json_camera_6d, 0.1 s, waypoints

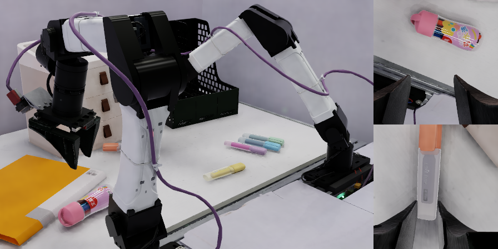R -128 51 1377, -65 73 23, -8 -37 93, 23. L -218 63 995, -21 88 43, 32 -36 88, 53. Camera 580, 0 -93 -37
{"right": {"position": [-0.128, 0.051, 1.377], "rotation": [-0.758, -0.581, -0.296, -0.080, -0.368, 0.927], "gripper": 0.023}, "left": {"position": [-0.218, 0.063, 0.995], "rotation": [-0.925, -0.323, 0.201, 0.315, -0.355, 0.880], "gripper": 0.053}}

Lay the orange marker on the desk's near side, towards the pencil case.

{"right": {"position": [-0.128, 0.053, 1.380], "rotation": [-0.762, -0.586, -0.276, -0.049, -0.372, 0.927], "gripper": 0.001}, "left": {"position": [-0.217, 0.063, 0.994], "rotation": [-0.927, -0.317, 0.199, 0.313, -0.361, 0.878], "gripper": 0.052}}
